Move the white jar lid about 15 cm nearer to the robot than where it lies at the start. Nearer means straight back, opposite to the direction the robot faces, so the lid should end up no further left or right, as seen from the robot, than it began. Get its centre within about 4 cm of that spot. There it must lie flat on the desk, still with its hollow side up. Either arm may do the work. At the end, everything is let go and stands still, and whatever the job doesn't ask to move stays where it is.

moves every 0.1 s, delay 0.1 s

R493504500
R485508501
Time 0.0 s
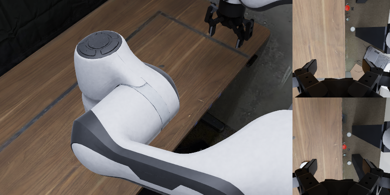C554 R560673428502600494577495436085e649584358 L481668334499600498577499436085e572585259

R473516501501500500500
R462524500
R458528499
R454531498
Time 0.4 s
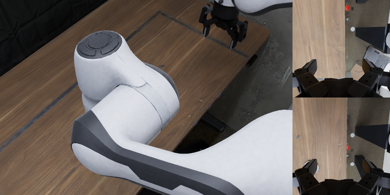C554 R554677429501600498577498437085e645582361 L481668334499600498577499436085e572585259

R452532499497501499500
R451532500
R462525500
R462525500
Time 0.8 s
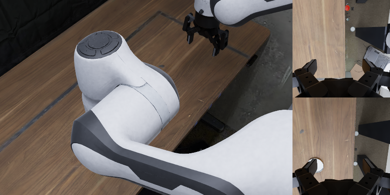C554 R542685429502600498578498437085e634578369 L481668334499600498577499436085e572585259

R460526500498501500500
R456528499
R464524497
R463527497
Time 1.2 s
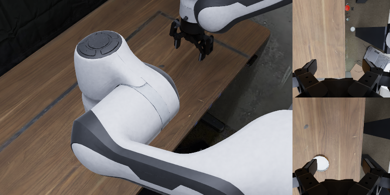C554 R532691430501600499578498438085e624577375 L481668334499600498577499436085e572585259

R462529499
R458532500
R465527499
R464530499499501499490
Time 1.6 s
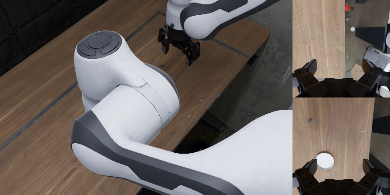C554 R523698430501600498578498438085e614577382 L481668334499600498577499436085e572585259

R463532500499501500490
R460535501500501500491
R468529501
R468532502501501499490
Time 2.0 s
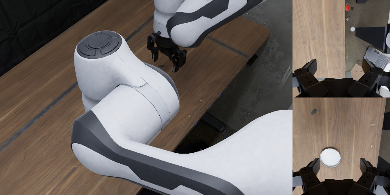C554 R513705430499600497578498438075e604579388 L481668334499600498577499436085e572585259

R467534503501500498490
R464538503501500499491
R470532503
R469535503501500499490
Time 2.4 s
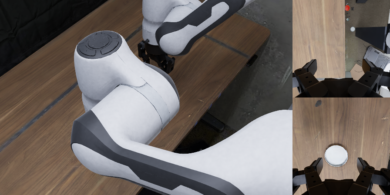C554 R505713430499600497578499438065e595583393 L481668334499600498577499436085e572585259

R470536504501500499490
R470536503502501499491
R474532503
R477530503502500499490
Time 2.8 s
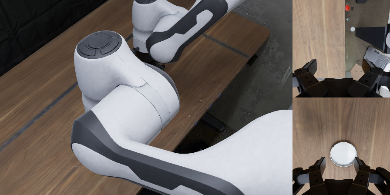C554 R498721430500600498578499438055e586587398 L481668334499600498577499436085e572585259

R481526503502500499490
R484523504502500499491
R486520504
R488518505
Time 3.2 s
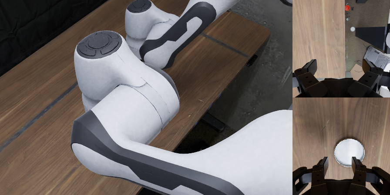C554 R494727430500600498579499438045e581591400 L481668334499600498577499436085e572585259

R490515505
R492514505
R492514504
R492515504
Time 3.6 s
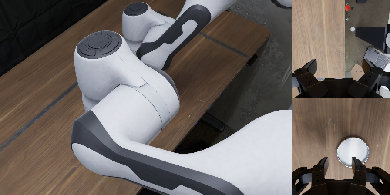C554 R492729430500600497579499438045e578593402 L481668334499600498577499436085e572585259

R492515504
R494513504
R495511504
R496508504
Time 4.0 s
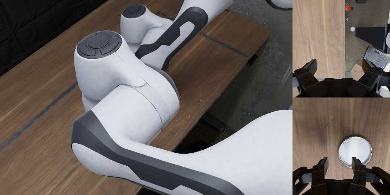C554 R491731430500600497579498438045e577594402 L481668334499600498577499436085e572585259

R497507504
R497507503
R498507503
R498507503
R498507503
R498507504
R498507504
R498507503
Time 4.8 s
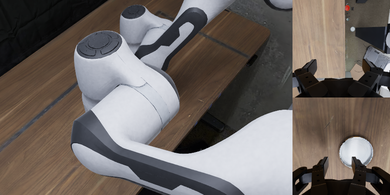C554 R490732430500600498578499438045e576595402 L481668334499600498577499436085e572585259

R498506502
R498505502
R498504502
R498504502
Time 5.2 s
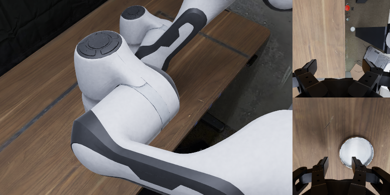C554 R490732430500600498578499438045e576595402 L481668334499600498577499436085e572585259

R498504502
R498504501
R499503501
hold
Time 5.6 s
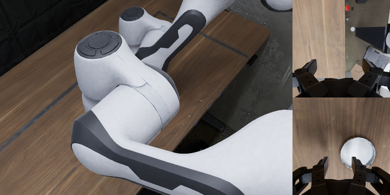C554 R490733431501600499578499438045e575596402 L481668334499600498577499436085e572585259

hold
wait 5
R501504500
R501509500
R501517500
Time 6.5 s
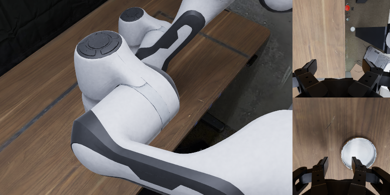C554 R490734431500600499578499438045e574597403 L481668334499600498577499436085e572585259

R501524500
R501526499
R500525499
R499519499
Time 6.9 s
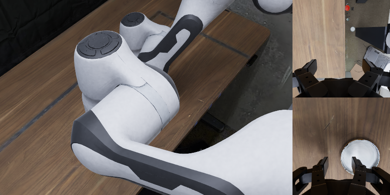C554 R490740431500600499578499438045e572599404 L481668334499600498577499436085e572585259

R498513500
R498507501501500501460
R498503501501500501460
R499501501500500501460
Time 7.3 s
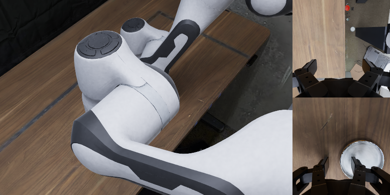C554 R490743431500600500578500438027e570601405 L481668334499600498577499436085e572585259

R500501500500500500473
R500501500500500500488
hold
hold
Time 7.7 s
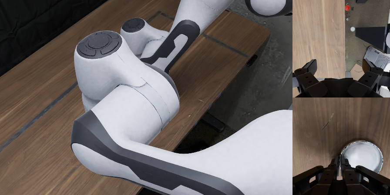C554 R490743431500600500578500438004e570601405 L481668334499600498577499436085e572585259

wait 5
R501495500
R501488500
R503481498
R505473496
R509472493
R514472490
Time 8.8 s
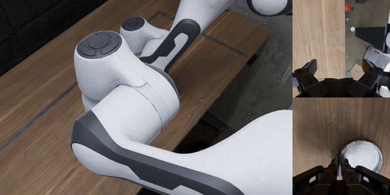C554 R489740432499600501578501438004e571600404 L481668334499600498577499436085e572585259

R515478489
R516483490
R514488491
R513490492
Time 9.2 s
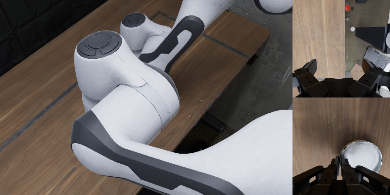C554 R490737431499600501579502438004e573597403 L481668334499600498577499436085e572585259

R512491493
R511491493
R510490493
R510490493
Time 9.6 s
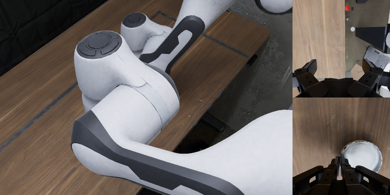C554 R490737431499600501579501438004e573597403 L481668334499600498577499436085e572585259

R509491493
R508492494
R507493494
R507493494
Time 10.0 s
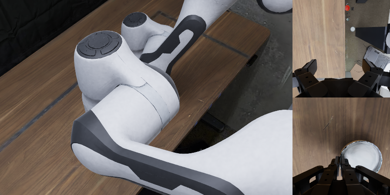C554 R491736430499600501579501438004e574596402 L481668334499600498577499436085e572585259

R507493494
R507493494
R507493494
R506493494
R506493495
R504494496
R503496498
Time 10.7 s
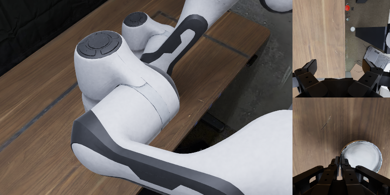C554 R492735429500600501579501438004e575596402 L481668334499600498577499436085e572585259

R502498498
R502499498
R502499498
R501499498
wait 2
R507498494
R512498490
R523497481
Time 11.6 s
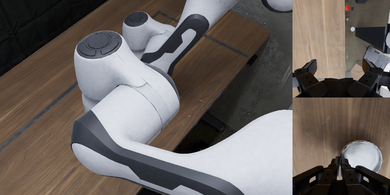C554 R493735428501600501579500438004e576594401 L481668334499600498577499436085e572585259

R532496474
R532495474
R535496472
R536497471
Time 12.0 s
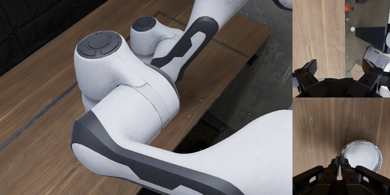C554 R502735421502600500579498438004e580591398 L481668334499600498577499436085e572585259

R536498470
R534502471
R529504475
R523506479
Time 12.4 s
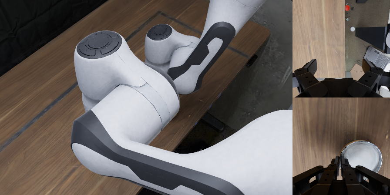C554 R513736413502600500579498438004e585587395 L481668334499600498577499436085e572585259

R516505485
R509507490
R505507493
R502508495
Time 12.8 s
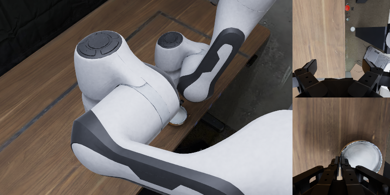C554 R519738409502600499578498438004e586586393 L481668334499600498577499436085e572585259

R501509496
R500510496
R498509498
R497510499
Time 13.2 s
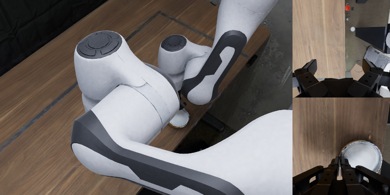C554 R520740408501600499578499438004e586586393 L481668334499600498577499436085e572585259

R496512501
R495513501
R495513502
R495511502
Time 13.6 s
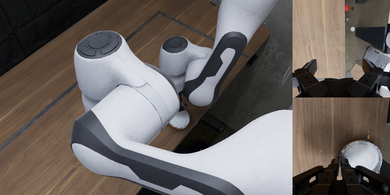C554 R521741407501600499578499437004e586587393 L481668334499600498577499436085e572585259

R494510502
R494508502
R494507502
R494507503
R494507503
R494507503
R494507502
R494507502
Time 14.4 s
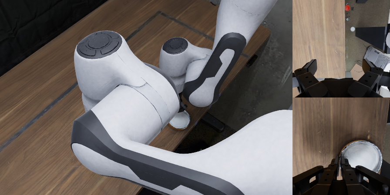C554 R521741407501600499578499437004e585587393 L481668334499600498577499436085e572585259

R494507502
R495506502
R495506502
R495505502
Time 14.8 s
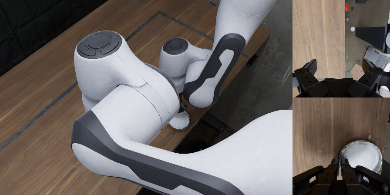C554 R521742407500600499578499437004e584587393 L481668334499600498577499436085e572585259

R495505502
R495505502
R495505502
R495505502
R495505502
R496504502
R496503502
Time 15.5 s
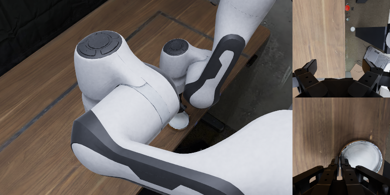C554 R520742407500600500578500438004e584588394 L481668334499600498577499436085e572585259

R496502502
R496502502500500500516
R496501502500500500516
R496496502500500500532
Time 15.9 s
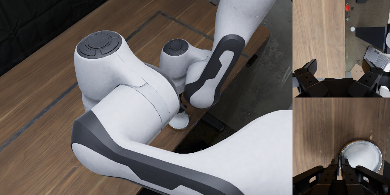C554 R520743407500600500578500438016e584588394 L481668334499600498577499436085e572585259

R496491502500500500520
R496477502500500500533
R497464501500500500521
R498446501500500499533
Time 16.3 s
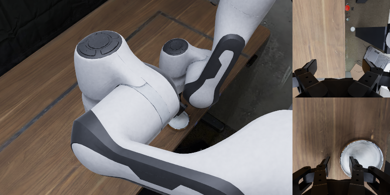C554 R519741408499600500578501438047e586586392 L481668334499600498577499436085e572585259

R500432500499500499521
R502435499499500500533
R504444499499499500521
R507464498499499500516
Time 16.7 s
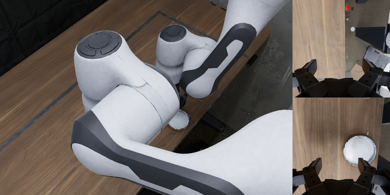C554 R517725408499600502577501437080e595582388 L481668334499600498577499436085e572585259

R509481497498498500505
R510492497497498499500
R511497496497498499500
R509497497497499499500
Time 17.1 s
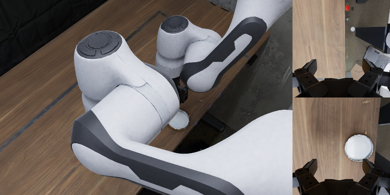C554 R517721409499600502578502437085e600580386 L481668334499600498577499436085e572585259

R508496497497499499500
R507495497
R507495497
R507495497
R507495497
R507495497
R506495497
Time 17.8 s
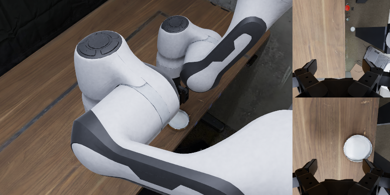C554 R518722408500600500578501437085e600580386 L481668334499600498577499436085e572585259

R505495498
R504495498
R503496498
R503497499
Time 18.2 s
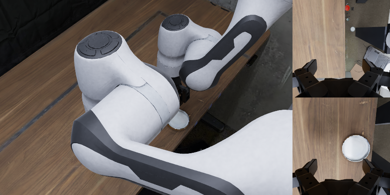C554 R519721408500600500578500438085e601579385 L481668334499600498577499436085e572585259

R503497499
R503497499
R503497499
R503497499
R503497499
R502497499
R502498499
hold
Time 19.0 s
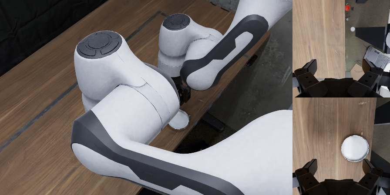C554 R519720408500600499578500438085e602579385 L481668334499600498577499436085e572585259

hold
hold
hold
hold
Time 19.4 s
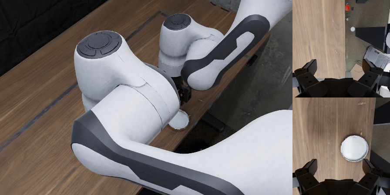C554 R520720408500600500578500438085e603579385 L481668334499600498577499436085e572585259

hold
hold
hold
hold
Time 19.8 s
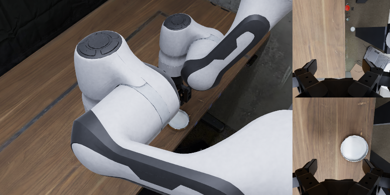C554 R520720408500600500578500438085e603579385 L481668334499600498577499436085e572585259

hold
hold
hold
hold
